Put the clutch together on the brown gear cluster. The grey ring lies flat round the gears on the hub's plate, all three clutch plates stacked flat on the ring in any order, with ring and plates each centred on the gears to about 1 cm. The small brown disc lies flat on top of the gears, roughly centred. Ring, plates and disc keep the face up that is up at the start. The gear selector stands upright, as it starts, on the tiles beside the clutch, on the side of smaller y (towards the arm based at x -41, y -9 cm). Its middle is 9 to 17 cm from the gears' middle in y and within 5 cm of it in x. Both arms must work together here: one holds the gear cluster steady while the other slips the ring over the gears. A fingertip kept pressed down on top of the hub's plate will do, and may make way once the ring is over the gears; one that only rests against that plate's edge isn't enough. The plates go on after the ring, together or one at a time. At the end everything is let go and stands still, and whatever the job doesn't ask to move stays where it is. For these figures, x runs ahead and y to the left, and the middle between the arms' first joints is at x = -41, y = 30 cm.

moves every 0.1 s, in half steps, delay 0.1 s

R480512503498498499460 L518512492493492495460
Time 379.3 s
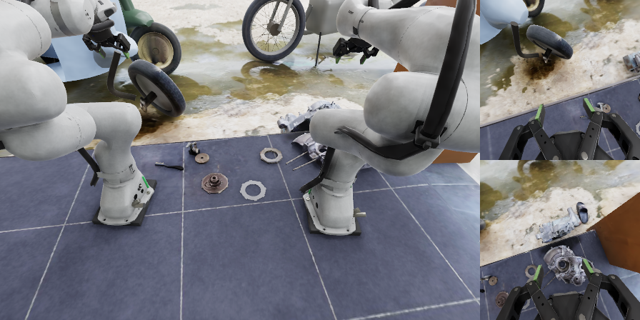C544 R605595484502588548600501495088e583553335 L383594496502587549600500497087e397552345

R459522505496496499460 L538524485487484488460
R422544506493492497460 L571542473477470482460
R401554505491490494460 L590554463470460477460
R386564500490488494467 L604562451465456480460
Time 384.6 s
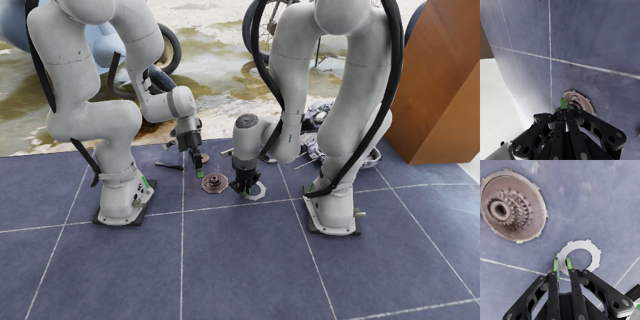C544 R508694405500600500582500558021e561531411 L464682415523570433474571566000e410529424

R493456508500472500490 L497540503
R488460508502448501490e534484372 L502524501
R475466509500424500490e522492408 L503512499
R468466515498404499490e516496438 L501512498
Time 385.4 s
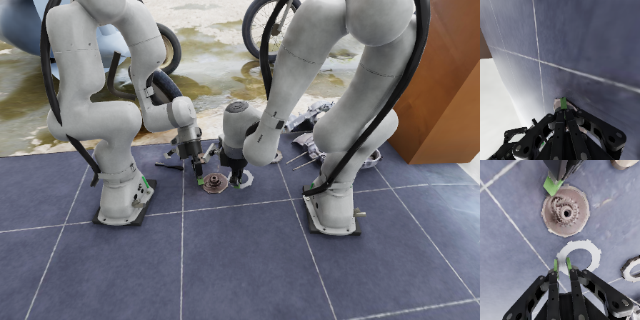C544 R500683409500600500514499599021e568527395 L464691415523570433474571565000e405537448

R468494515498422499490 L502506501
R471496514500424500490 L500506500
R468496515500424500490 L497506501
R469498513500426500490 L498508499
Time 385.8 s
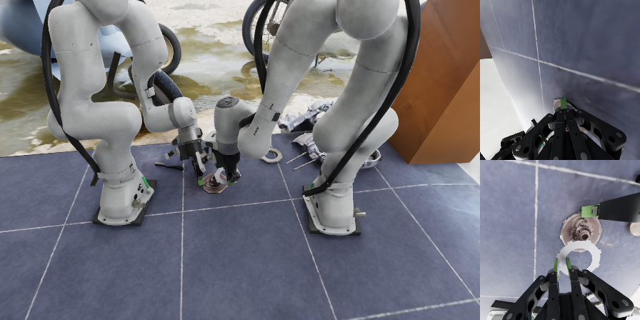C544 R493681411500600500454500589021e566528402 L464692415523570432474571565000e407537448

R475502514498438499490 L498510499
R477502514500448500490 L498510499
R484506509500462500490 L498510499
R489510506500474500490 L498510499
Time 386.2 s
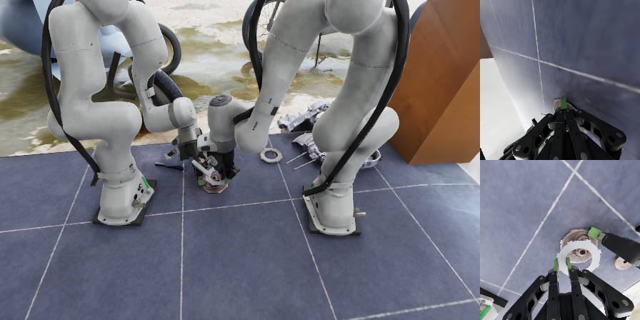C544 R488682413500600500421500561021e564529410 L464692415523570432474572565000e407538448

R494506504500488500490 L498510499
R497502503 L498510499
L498510499
L498510499
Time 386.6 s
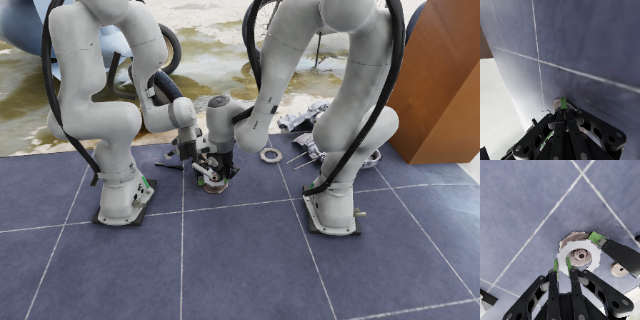C544 R487683414500600499416501554021e563531414 L464692415523570432474572565000e407538448

L498510499
L498510499
L498510499
L498510499
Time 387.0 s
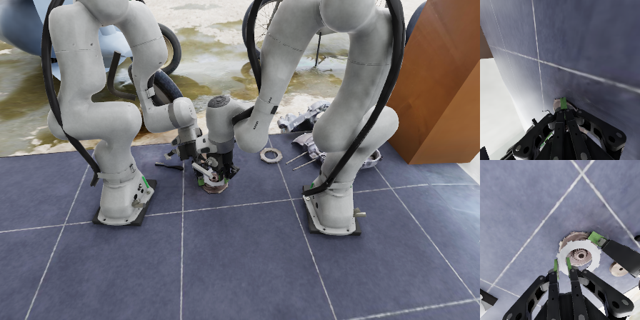C544 R487683414500600500416500554021e562531414 L464692415523570432474572565000e407538448

L498510499
L498510499
L498510499
L498510499
L498510499
R497514503 L498510499
R496530505 L498510499
R495534502 L498510499
R497524501 L498510499
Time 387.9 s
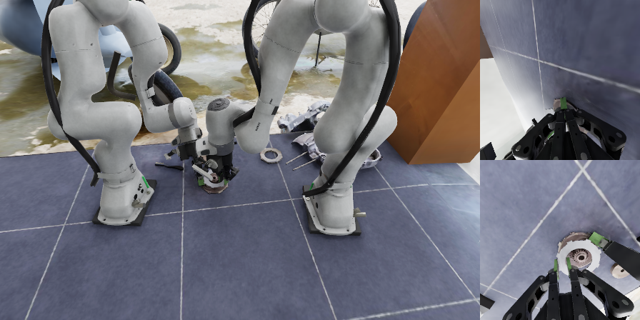C544 R487686414500600500416500554021e560532417 L464692415523570432474572565000e407538448

R497508501 L498510499
R499506497 L498510499
L498510499
L498508499
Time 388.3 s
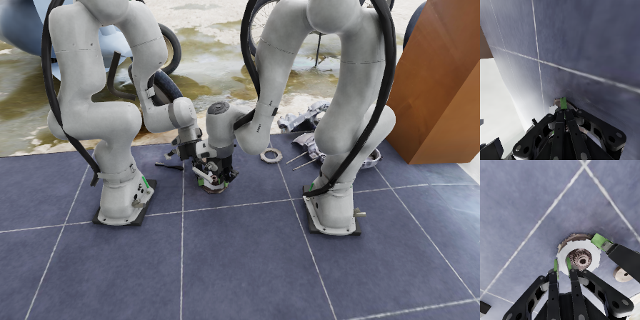C544 R487689415500600500416500554021e558534420 L464692415523570432474572565000e407538448

L498500499
L498492499
L480470507e506460421
L460452514e509444374
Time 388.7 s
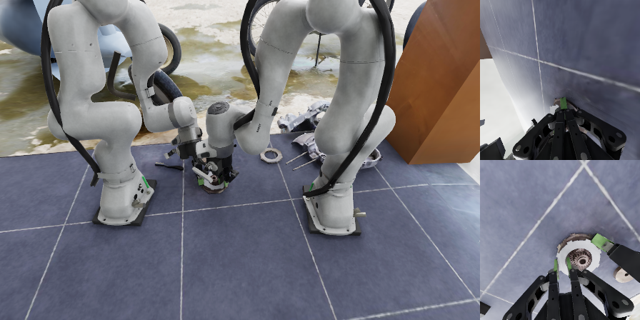C544 R487689415500600500416500554021e558534421 L463690415523570433474571565000e407536443

R500490500493500491490 L444440523
R500480500488500482490 L442438522
R493474501484500476490 L456454519
R489480500484500474490 L470468511
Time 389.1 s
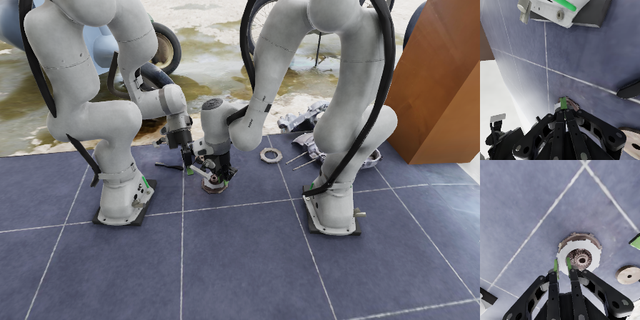C544 R487687415508600495416510554021e558535423 L453679420522571433474570566000e410527416

R490492498485500479490 L490488503
R488496502487500484490 L497496501
R497498501495500491490
hold
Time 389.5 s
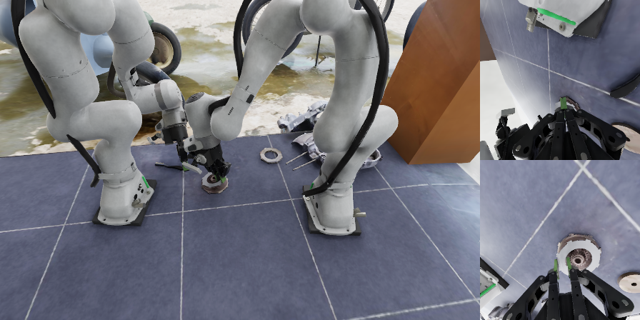C544 R485685416521597486419525553021e556539430 L450676421522571433474571566000e412527407

R501498496
hold
hold
hold
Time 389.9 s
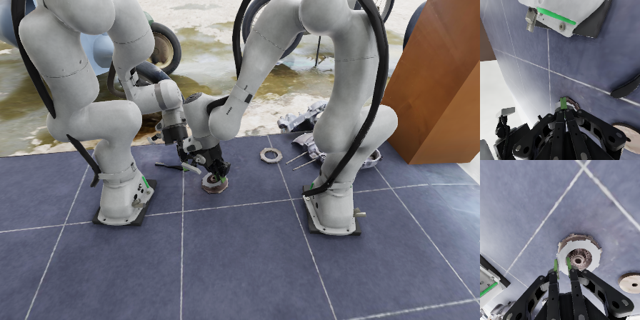C544 R485685415522597486419526553021e556539430 L450676421522570433474571566000e412527408

hold
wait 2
R500500500500500500514 L499498513509510493540
R500500500500500500507 L497496525517520485540
R512482509502510501507 L494490543529538475540
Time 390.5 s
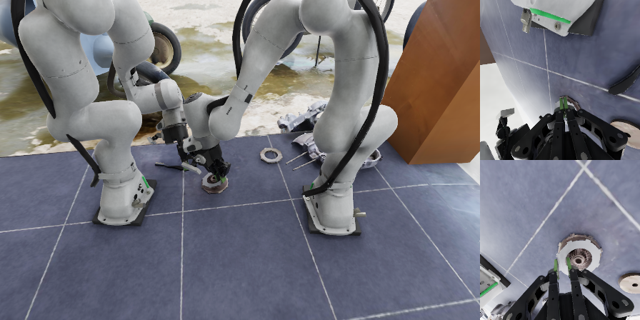C544 R485685415522597486419526553025e556538429 L450676422522572435480569570008e412527406

R521466517504520500500 L490488552537552467540
R555462541513544499500 L491486561541558469539
R578474553518566499500 L490488558540560471529
R592488565520576499500 L491488559538564474519
